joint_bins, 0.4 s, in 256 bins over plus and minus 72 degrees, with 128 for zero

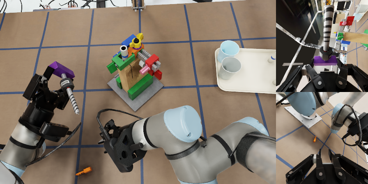R joints 117 -86 134 199 -52 263, 285 105 164, -1 70 -72, 74 49 46, 30. L joints -64 -127 -144 -246 38 61, 476 217 292, 85 -47 25, 12 -28 -95, 81. Camera 170 -22 809, 41 3 -91, -2 -100 -4

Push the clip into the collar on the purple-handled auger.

135 149 124 115 131 156 88 128 128 128 128 128 128 118
